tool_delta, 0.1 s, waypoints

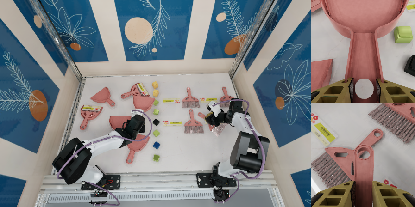R 292 881 472, -54 73 42, 69 9 72, 17. L -112 890 459, 11 64 76, 99 2 -16, 23. Camera 974, -1 84 55, 100 1 0

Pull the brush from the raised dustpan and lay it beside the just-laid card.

R474582469465507523483 L509490535516505487477
